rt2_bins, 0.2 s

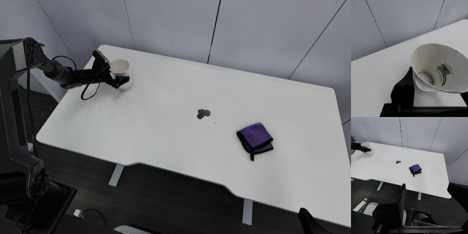R 97 -276 342, 77 14 -62, 21 -98 3, 100. L 516 358 76, 72 -50 -48, -56 -83 1, 76. Camera 13 -22 685, 49 13 -86, 26 -97 0

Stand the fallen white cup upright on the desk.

0 128 128 128 128 128 128 0 128 128 128 128 128 128 68
